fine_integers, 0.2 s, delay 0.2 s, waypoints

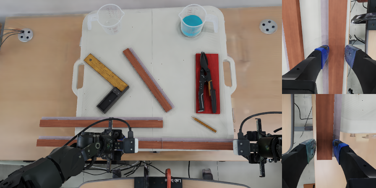R 202 -266 16, 9 39 -92, 100 0 10, 24. L 206 117 16, 9 -36 -93, -99 2 -10, 25. Camera 134 -7 887, 27 7 -96, 1 -100 -7
20230,-26586,1633,-20167,-20605,-5116,2442,20606,11697,1572,20238,-20974,4852,2474

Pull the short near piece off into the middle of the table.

20273,-28383,1657,-20500,-20595,-4929,0,20611,11916,1514,20417,-20928,4812,0
